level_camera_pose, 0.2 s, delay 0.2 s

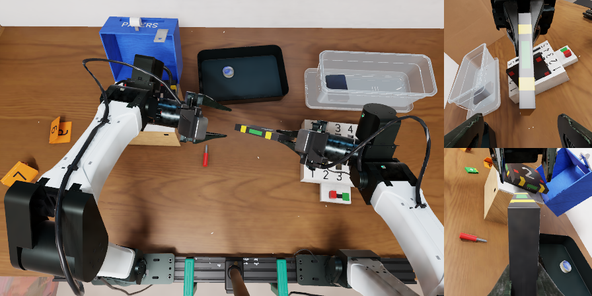R 130 577 223, -90 27 35, 19 -47 86, 14. L 2 560 248, 96 26 -7, -20 49 -85, 54. Camera 786, 0 95 32, 100 0 0
R533644306410527535519453586014 L500640312596526493480549415054

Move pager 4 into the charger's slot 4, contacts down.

R533644306410526535519452586000 L501640312596526493480549415055
